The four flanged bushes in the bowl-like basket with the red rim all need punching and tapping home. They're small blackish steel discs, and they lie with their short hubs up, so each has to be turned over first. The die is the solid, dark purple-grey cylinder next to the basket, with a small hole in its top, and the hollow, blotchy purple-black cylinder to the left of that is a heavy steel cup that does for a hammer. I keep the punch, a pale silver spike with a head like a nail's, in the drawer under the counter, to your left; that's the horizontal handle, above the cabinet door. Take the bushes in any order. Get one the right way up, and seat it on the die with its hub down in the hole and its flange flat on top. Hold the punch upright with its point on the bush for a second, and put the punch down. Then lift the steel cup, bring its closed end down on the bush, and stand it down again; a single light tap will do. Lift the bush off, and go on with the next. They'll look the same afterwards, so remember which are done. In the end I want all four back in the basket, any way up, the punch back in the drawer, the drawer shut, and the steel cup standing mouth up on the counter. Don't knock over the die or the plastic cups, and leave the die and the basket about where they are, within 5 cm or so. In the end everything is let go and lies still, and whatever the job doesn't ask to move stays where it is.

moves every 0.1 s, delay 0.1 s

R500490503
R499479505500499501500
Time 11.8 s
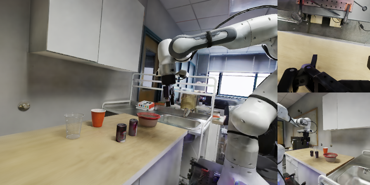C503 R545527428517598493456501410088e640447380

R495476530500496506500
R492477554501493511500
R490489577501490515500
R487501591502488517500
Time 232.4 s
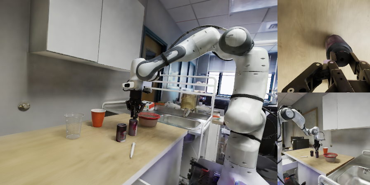C503 R497551455502600502582500442030e599446404

R499501499
R498502498
R498503498
R498504499
R498504499
R497505499
R497505499
R497506499
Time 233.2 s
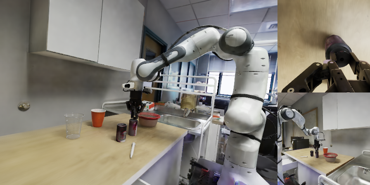C503 R497552455502600502582499442030e599446404

R497506499
R497507499
R497508499
R498508499
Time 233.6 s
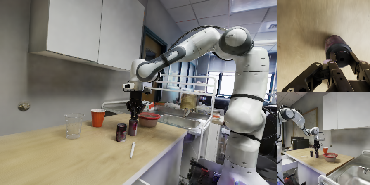C503 R497552455501600502582500443030e599446404

R498508499
R498507499
R498507499
R498507499
R498507499
R499507499
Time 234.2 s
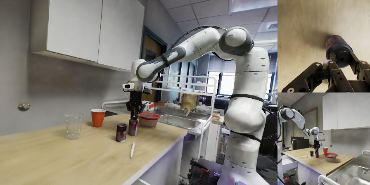C503 R497553455501600502582500443030e599446404

R498505499
R499504499
R499504499
R499504499499501500514
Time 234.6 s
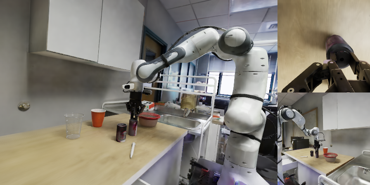C503 R497553455501600502582500443030e598446405

R499504499499501500508
R499495499499501500508
R499486499
R500479486499496500500
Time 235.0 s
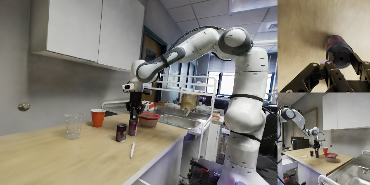C503 R497553455501600501582500442038e598446405

R501472473499491500500
R503475449500483500500
R505479429500476500500
R510490416501472500500
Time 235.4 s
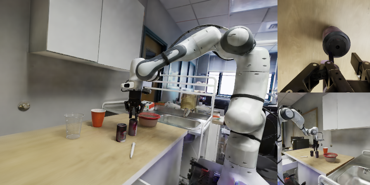C503 R495551447501600499587499451038e599446402

R515500413501470500500
R517508420502472501500
R515514429502473502500
R512519449502480503500
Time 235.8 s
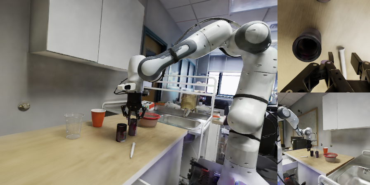C503 R497554420502600498597497478038e603445393

R509523465502485503500
R506519483502491502500
R503514494501495502500
R499506499501497502500
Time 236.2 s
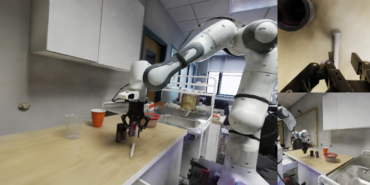C503 R500563408502600499600498491038e605444390

R497500501501497502500
R496496501501497502500
R496493501501498502500
R497493501502498502500
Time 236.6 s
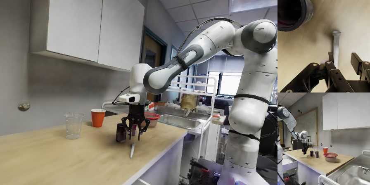C503 R500565408502600498600498492038e604445391

R497493501502498502500
R498493501
R499493501
R500494500
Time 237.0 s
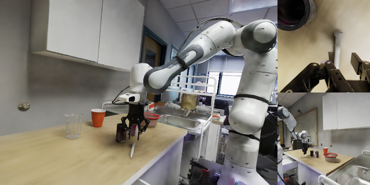C503 R499565408501600498600499494038e604445391

R500495500
R501497500
hold
R502501501
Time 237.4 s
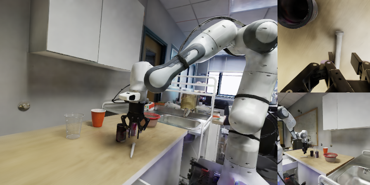C503 R499563408499600500600501494038e605444390

R502502500
R502502500
R502502500
R502501500
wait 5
R500509500
R500518499
R499526499
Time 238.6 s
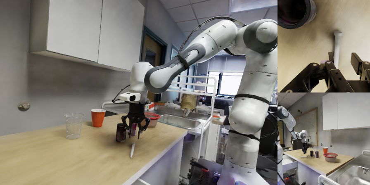C503 R500564408501600500600499495038e605444390

R496532498
R494531498
R494527498
R493522498
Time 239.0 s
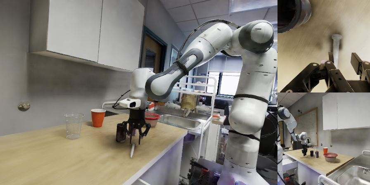C503 R501571408502600501600498495038e602445392

R493519499
R493513499
R493509499
R494506499
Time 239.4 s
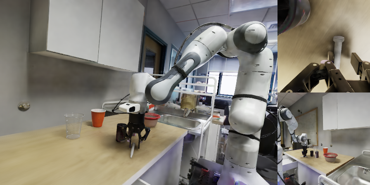C503 R501575408502600500600498495038e599445395

R494504499
R494504500
R494504499
R495504499499501501462
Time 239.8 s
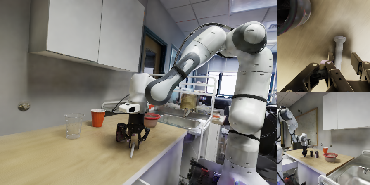C503 R500576408501600500600499495038e599446395

R497503499499501501462
R498501500499500500464
R499500501500500500474
R499488502501500500484
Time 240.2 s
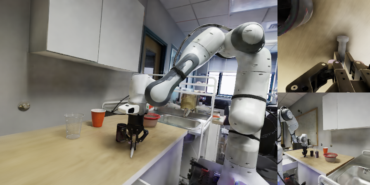C503 R500577408500600500600500494014e598446396

R499476503501500500487
R498456514511500499487
R500439524521500498487
R500429534532500498490
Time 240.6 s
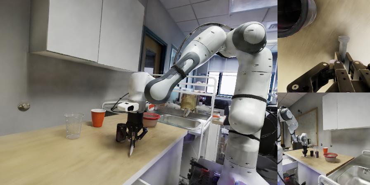C503 R498572410500600504600500494012e600445394

R502427539538501498490
R503431542540501498490
R503436543540502498490
R502441545540502498490
